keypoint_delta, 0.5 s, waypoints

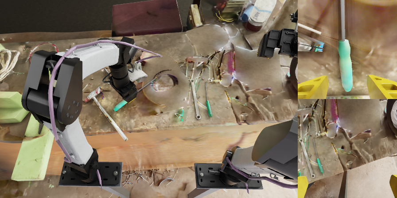R 348 410 369, 12 90 42, 96 0 -27, 94. L -123 652 412, -1 100 -1, 66 0 -76, 44. Camera 710, -4 86 51, 100 4 0

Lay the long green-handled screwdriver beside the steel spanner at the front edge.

R500500499495500502504500500 L498499500498500506503500498
